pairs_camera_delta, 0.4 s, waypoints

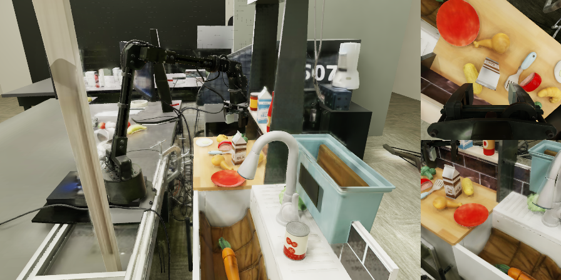R 77 -56 855, 7 93 37, -60 -25 76, 50. Camera 543, -2 -93 -37

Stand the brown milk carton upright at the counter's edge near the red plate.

position x=+12 y=+2 z=+0 rotation rx=+1.1 ry=+18.1 rz=+9.8
